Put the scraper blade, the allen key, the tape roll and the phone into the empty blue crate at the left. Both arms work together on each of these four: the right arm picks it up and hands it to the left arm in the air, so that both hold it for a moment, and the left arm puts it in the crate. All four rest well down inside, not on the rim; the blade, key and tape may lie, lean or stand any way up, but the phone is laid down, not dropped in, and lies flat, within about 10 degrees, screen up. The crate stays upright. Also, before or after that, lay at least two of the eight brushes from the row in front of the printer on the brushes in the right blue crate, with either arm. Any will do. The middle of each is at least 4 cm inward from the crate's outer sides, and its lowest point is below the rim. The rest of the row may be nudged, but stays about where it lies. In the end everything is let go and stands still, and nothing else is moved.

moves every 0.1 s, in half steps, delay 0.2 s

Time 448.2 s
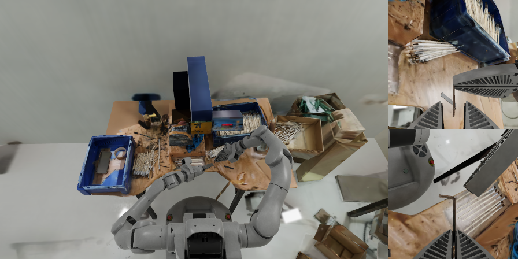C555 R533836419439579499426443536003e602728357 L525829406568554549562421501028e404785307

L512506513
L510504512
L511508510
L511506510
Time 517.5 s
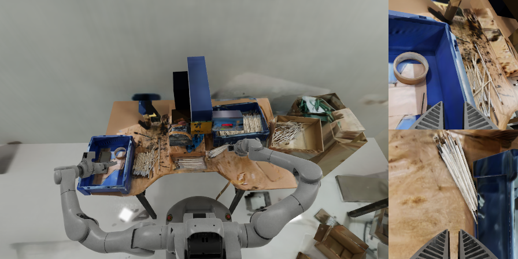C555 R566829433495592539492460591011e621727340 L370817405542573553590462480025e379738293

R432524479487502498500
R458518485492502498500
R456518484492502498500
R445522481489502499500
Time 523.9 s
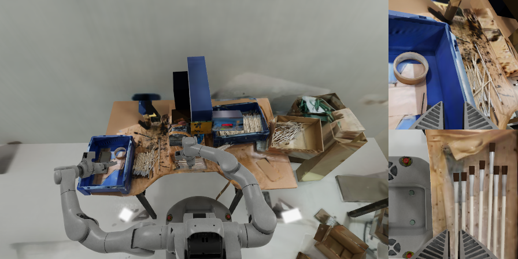C555 R490858415500600499499501600011e545750361 L370817405542573553590462480025e379738293

R499504502
R500504500
R500504500
R499504502
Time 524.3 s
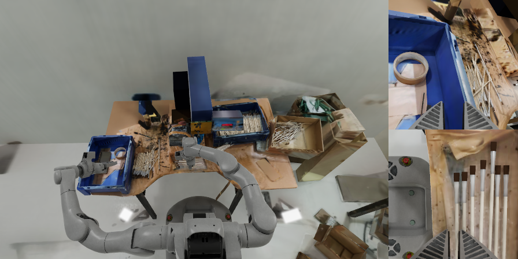C555 R490859415500600499499501600011e545751360 L370817405542573553590462480025e379738293

R501504503
hold
hold
hold
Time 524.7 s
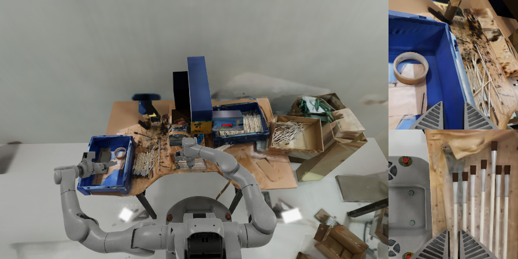C555 R490859415500600499499501600011e544751360 L370817405542573553590462480025e379738293

hold
R499502502500500500495
R499502502500500500495
R501502498500500500495
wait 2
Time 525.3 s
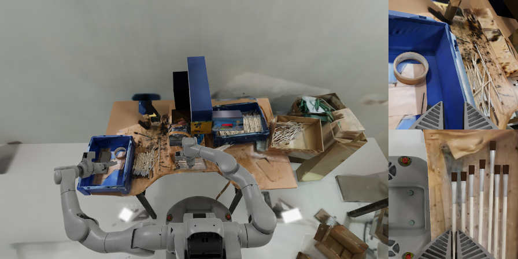C555 R490859415500600500498500600003e544751360 L370817405542573553590462480025e379738293

hold
R501500498500502500507
hold
hold
hold
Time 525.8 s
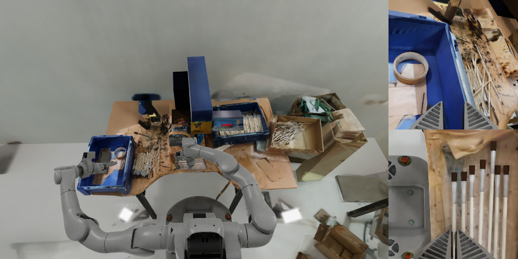C555 R490859415500600500498500600003e545751360 L370817405542573553590462480025e379738293

hold
R504494493
R508488488
R512484486500502500500
R510478494
R512478495504500502500
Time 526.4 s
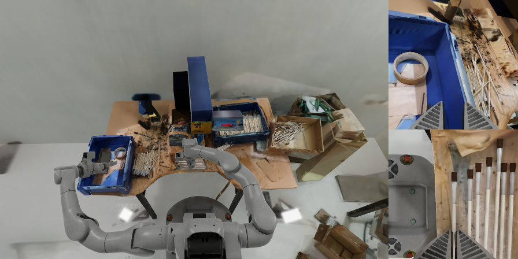C555 R492859413501600500498500600003e548750362 L370817405542573553590462480025e379738293

R515480497
R529480501
R536480505503502499500
R545480509504502500500
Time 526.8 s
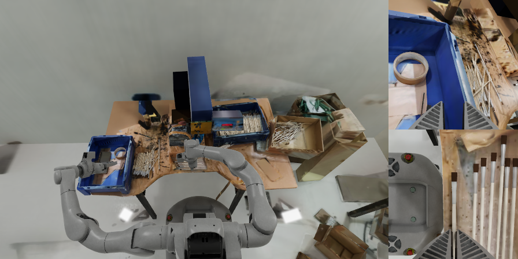C555 R495856411500600501497499600003e555748364 L370817405542573553590462480025e379738293

R550484512
R554484517504502502500
R553484518504502500500
R553482516
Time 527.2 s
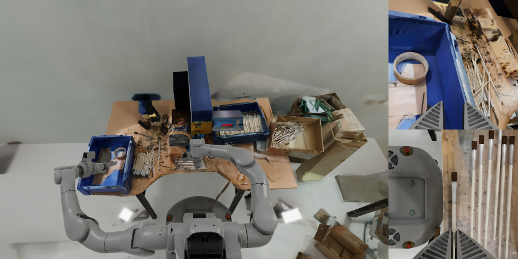C555 R504854413500600503497497600003e564745365 L370817405542573553590462480025e379738293

R554482517504502500500
R560478519
R569474519
R545478517
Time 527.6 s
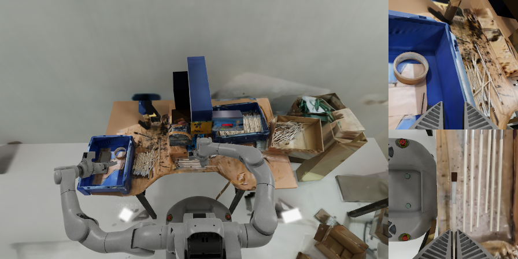C555 R515851415501600505497495600003e574742365 L370817405542573553590462480025e379738293

R545476518504500500500
R557474520
R548476520
R548472520
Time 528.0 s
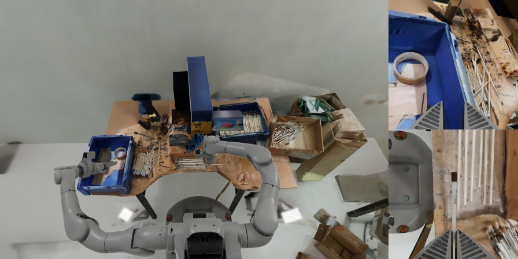C555 R525847418501600506497494600003e583738364 L370817405542573553590462480025e379738293

R557470520504500502500
R546474519
R547474517
R558470518503498499500
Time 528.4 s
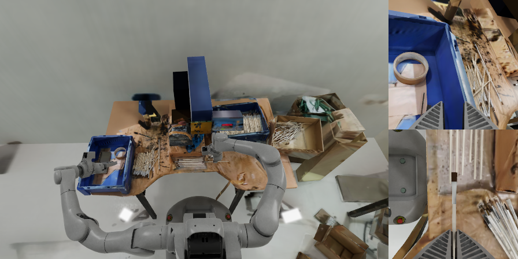C555 R535843421500600508497492600003e591734362 L370817405542573553590462480025e379738293

R547474517
R545472517505500503500
R558470518505500503500
R548474516
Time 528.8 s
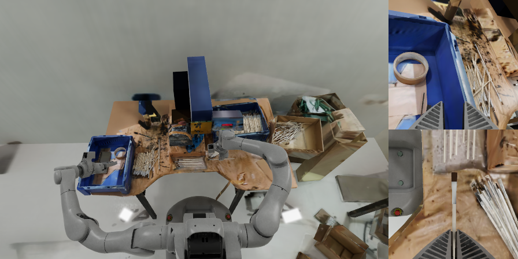C555 R544839423500600509496491600003e598730359 L370817405542573553590462480025e379738293

R546472515506500501500
R557470516508498502500
R546474515506500501500
R547472513508500502500
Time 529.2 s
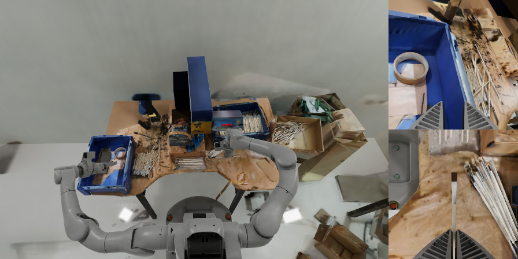C555 R555835426500599513495487599003e605727355 L370817405542573553590462480025e379738293

R556470513511498501500e550498458
R549472514510498503500e542502461
R547472509509498505500
R557468511512498504500
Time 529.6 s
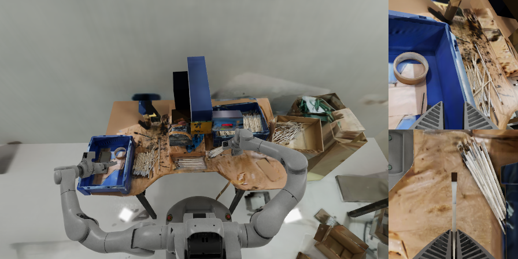C555 R564831428499598517494483598003e613726349 L370817405542573553590462480025e379738293

R551472510510500503500
R551470510513500502500
R560466510516498504500
R549470509513498505500
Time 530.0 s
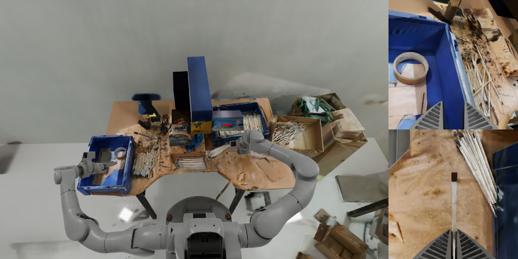C555 R575826429498597524492475597003e621726339 L370817405542573553590462480025e379738293

R549470514514498503500
R556468518517498502500
R546472515514498503500
R546474524515498506500e521520450
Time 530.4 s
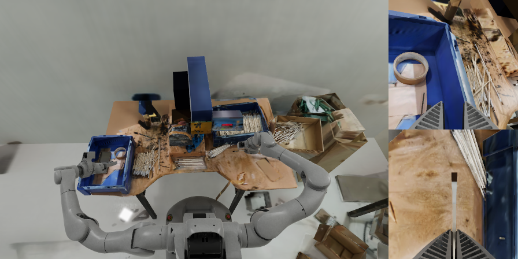C555 R586821431496594534491466594003e628727329 L370817405542573553590462480025e379738293

R553474536520498506500
R546482528516500504500
R538486535516500504500
R538486553521498504500
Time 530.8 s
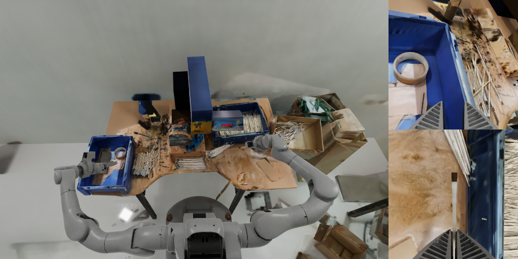C555 R596817436493590543490456589003e631730320 L370817405542573553590462480025e379738293

R532492564521498504500
R523496566516500504500
R510500568514500503500
R500502570514500503500
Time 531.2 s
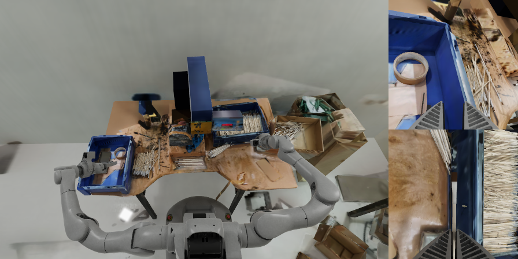C555 R602816448491583554490445583003e631732319 L370817405542573553590462480025e379738293

R494506569512500504500
R489508569512498504500
R489508571513498502500
R488510568512500504500
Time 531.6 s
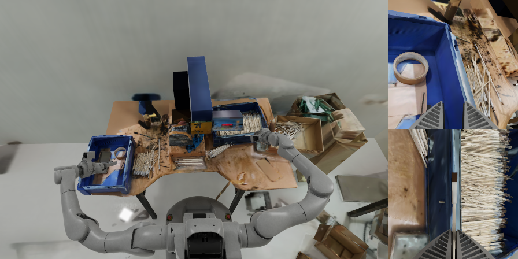C555 R602817461489578562491438578003e629733326 L370817405542573553590462480025e379738293

R487510570512500504500
R487510570512500504500
R485512569510500503500
R486512567510500503500
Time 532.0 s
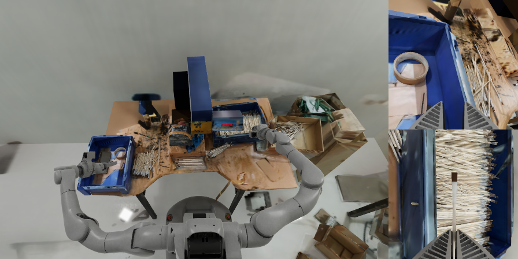C555 R602819473488573567492432573003e625735333 L370817405542573553590462480025e379738293

R484516562510498503500
R483522554510498503500
R484522541508500502500
R484522532
